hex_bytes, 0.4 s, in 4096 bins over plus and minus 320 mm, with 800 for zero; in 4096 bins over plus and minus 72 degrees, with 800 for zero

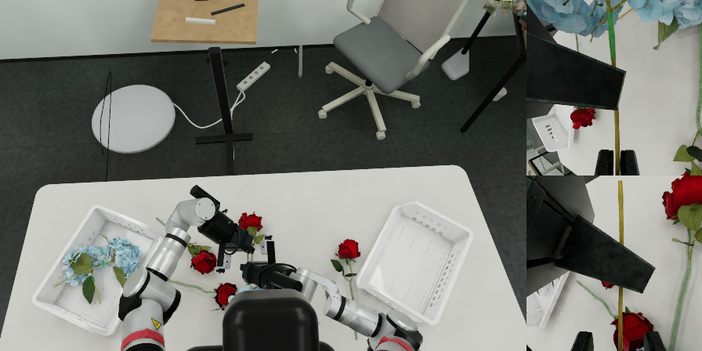R -43 1201 291, -60 68 42, 79 59 17, 36. L -45 1198 354, 64 72 -27, -69 69 19, 3. Camera 1417, 0 89 46, 100 0 0

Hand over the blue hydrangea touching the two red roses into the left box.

7FE80577080080080097A8007FE7FF800800800FFF
